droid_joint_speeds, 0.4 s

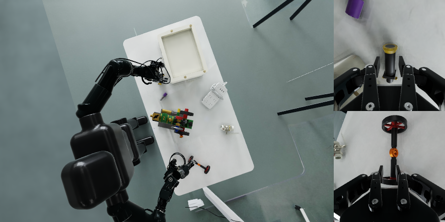R joints 29 -37 25 93 131 26 37, 409 -265 63, 64 0 -77, -63 -57 -53, 30. L joints -68 36 32 -62 -10 -10 24, 378 359 27, 17 -5 -98, -83 53 -17, 39. Camera 334 84 1414, 1 4 -100, 95 -32 0

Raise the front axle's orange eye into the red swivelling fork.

[0.00, 0.00, 0.00, 0.00, 0.00, 0.00, 0.00, 0.65, 0.05, -0.05, 0.00, 0.08, 0.00, -0.02, -0.03, 0.57]
